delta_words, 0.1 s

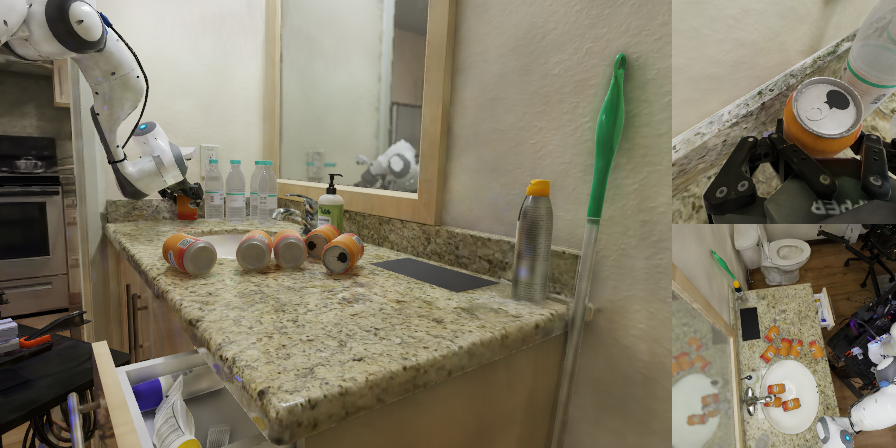R -490 147 1377, 6 65 76, 100 1 -8, 66. Camera 211, 0 15 99, 100 -3 0

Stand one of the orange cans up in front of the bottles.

R down 5 away 6 tipaway 1 open 15
